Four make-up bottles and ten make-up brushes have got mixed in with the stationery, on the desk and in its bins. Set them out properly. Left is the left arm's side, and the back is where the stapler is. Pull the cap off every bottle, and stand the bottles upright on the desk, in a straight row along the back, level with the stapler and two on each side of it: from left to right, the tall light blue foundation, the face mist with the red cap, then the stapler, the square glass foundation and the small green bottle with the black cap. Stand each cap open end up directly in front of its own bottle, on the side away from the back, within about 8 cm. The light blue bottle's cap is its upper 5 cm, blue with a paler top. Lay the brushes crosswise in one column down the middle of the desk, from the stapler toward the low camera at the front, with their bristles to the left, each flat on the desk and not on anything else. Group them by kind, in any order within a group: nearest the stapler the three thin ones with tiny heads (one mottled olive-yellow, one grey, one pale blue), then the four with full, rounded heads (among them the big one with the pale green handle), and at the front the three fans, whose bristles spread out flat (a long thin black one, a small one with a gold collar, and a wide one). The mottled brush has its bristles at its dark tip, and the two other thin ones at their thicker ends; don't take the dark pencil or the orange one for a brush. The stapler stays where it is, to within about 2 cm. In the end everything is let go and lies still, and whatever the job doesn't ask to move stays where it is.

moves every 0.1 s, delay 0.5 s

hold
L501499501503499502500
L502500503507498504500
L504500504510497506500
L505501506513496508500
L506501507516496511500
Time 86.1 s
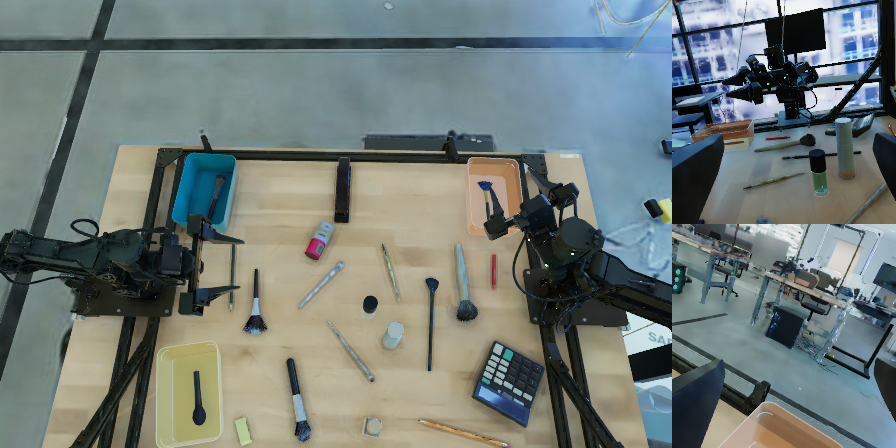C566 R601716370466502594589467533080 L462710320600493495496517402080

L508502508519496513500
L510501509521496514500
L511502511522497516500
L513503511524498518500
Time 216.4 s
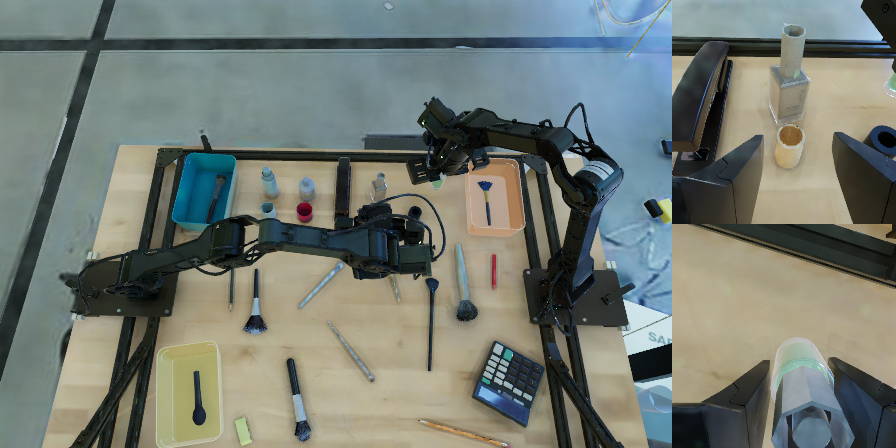C566 R573755394495599515597501525029 L532742361513555583599494488036

hold
hold
hold
hold
hold
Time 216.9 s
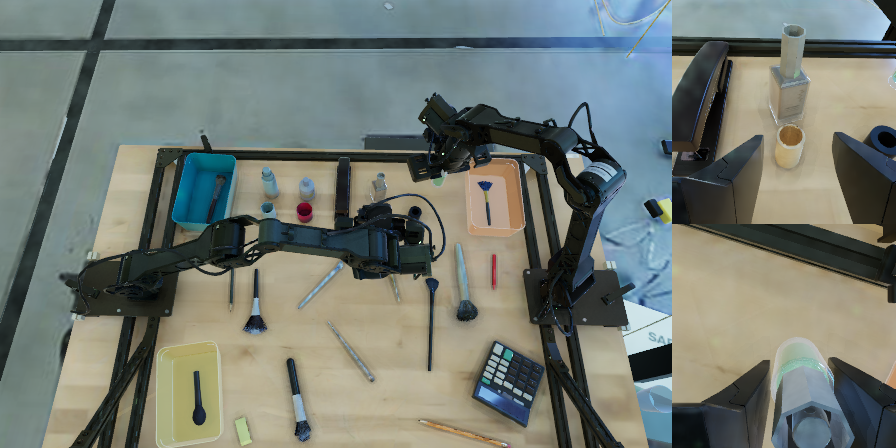C566 R574752394495599514597501525029 L532742361513555583599494488036

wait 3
R495501497500495500490
R490502493500489499490
R490501494500489499490
R490501494500489500490
R488501493500487500490
R490502494500489500490
R489501494500489500490
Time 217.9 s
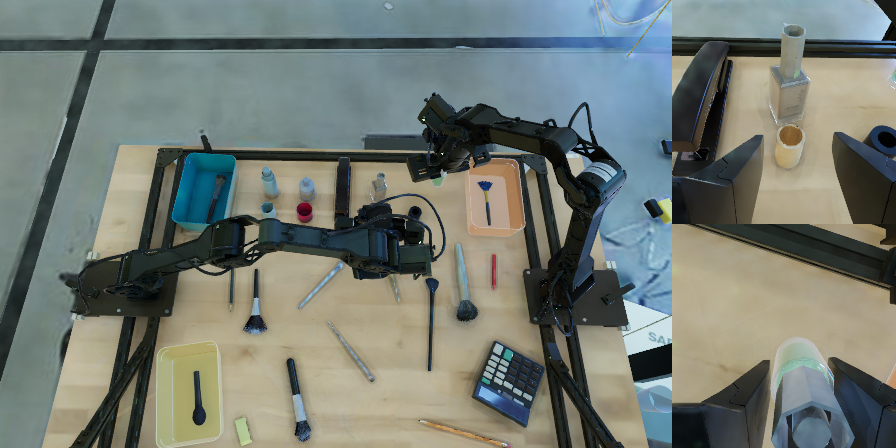C566 R572752393495599514596501528029 L532742361513555583599494488036

R488501494500488500490
R488501494500489500490
R490501494500488500490
R489502493500488500490
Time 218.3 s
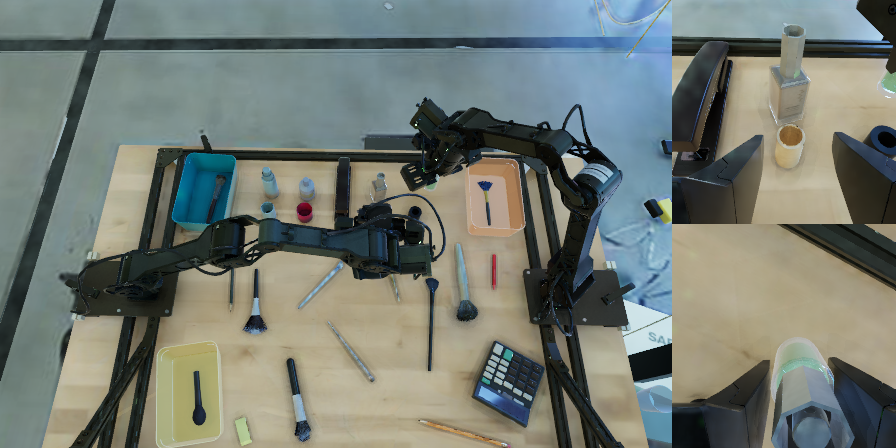C566 R568752391493599514590500544029 L532742361513555583599494488036

R489501494500489500490
R489501494500489499490
R488501494500488499490
R490501494500489500490
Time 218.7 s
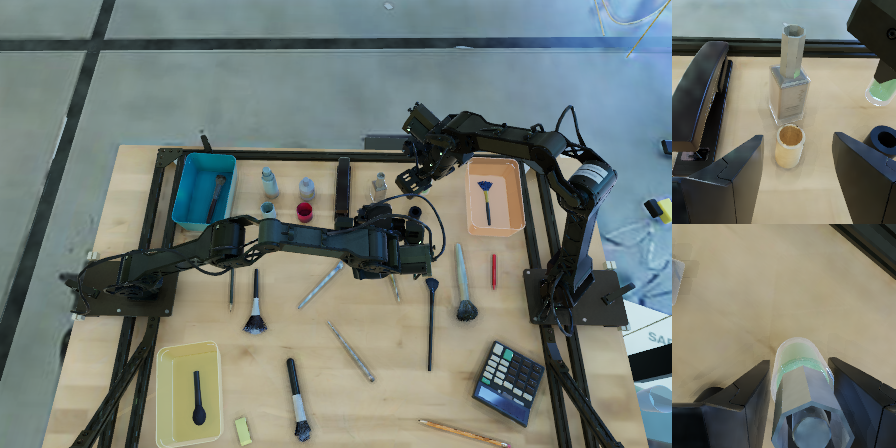C566 R564752389491599512582501557029 L532742361513555583599494488036

R495505497500494500490
R499509499
R500507500500500500515
R500502501500500500515
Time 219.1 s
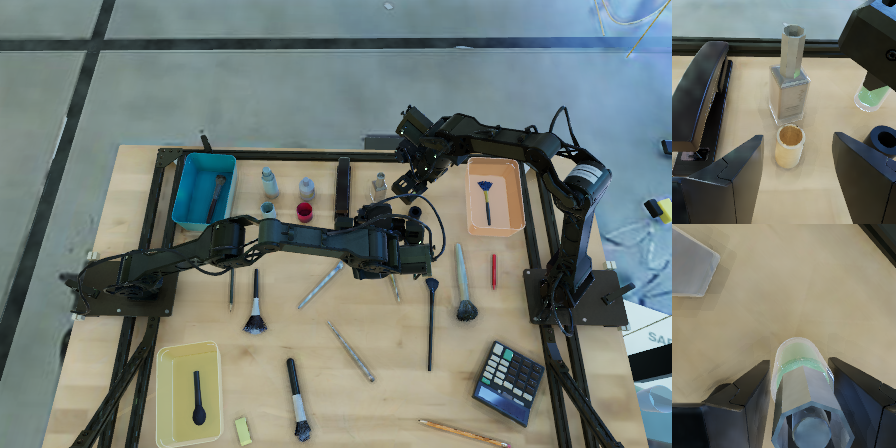C566 R559753388489599511572500569029 L532742361513555583599494488036

R500500500500500500513
hold
hold
hold
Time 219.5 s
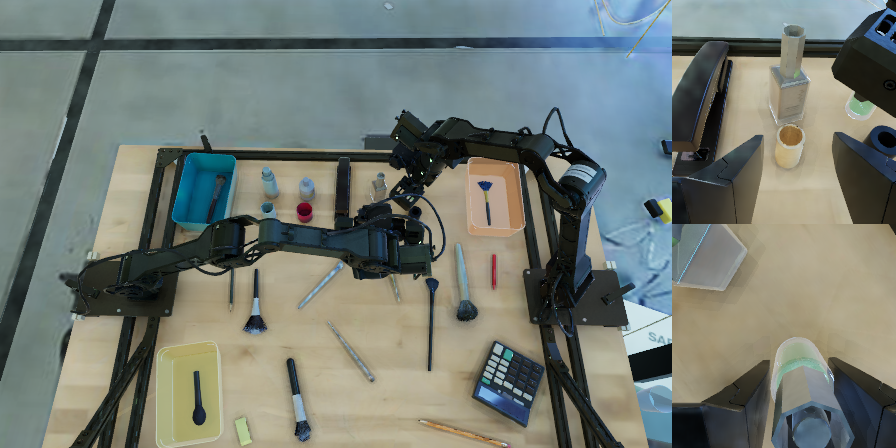C566 R557755386488599509566501575029 L532742361513555583599494488036

hold
R501495500
R500488500
R500485501
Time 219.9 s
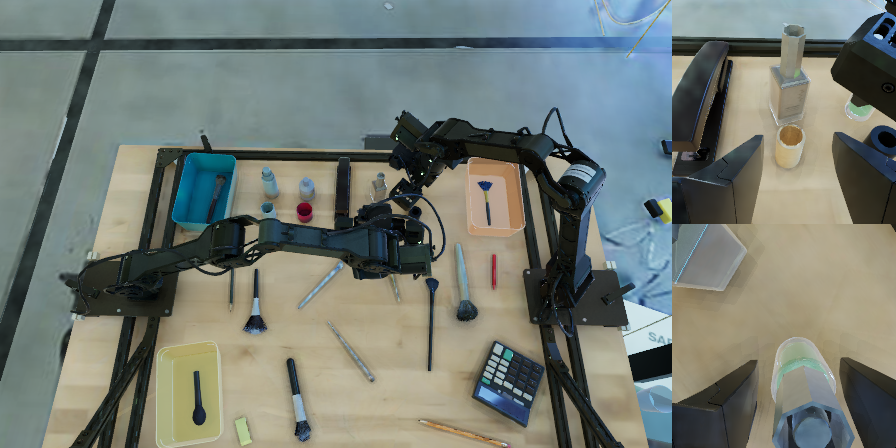C566 R557755386488599509566501575043 L532742361513555583599494488036

R500484501
R501485500
R500486500
R500486500
R500485500
R500484500
